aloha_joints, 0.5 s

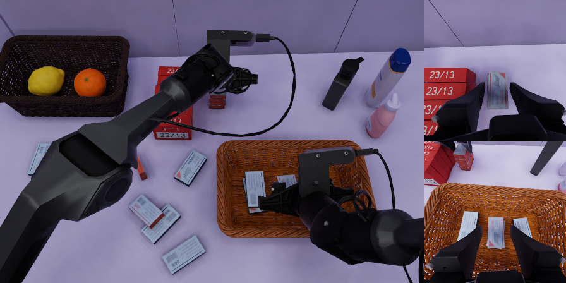R joints 43 95 -21 68 -26 -37, 264 -178 65, 60 7 -80, 10 -99 -1, 58. L joints -40 155 -137 23 50 -49, 523 -39 57, 52 -3 -85, -5 -100 0, 53. Camera 32 -19 685, 47 -1 -88, -1 -100 0
[-0.690, 2.706, -2.394, 0.406, 0.868, -0.856, 0.53, 0.749, 1.651, -0.374, 1.189, -0.451, -0.653, 0.58]

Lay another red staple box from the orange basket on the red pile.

[-0.683, 2.652, -2.365, 0.382, 0.886, -0.816, 0.54, 0.748, 1.781, -0.377, 1.009, -0.497, -0.443, 0.48]
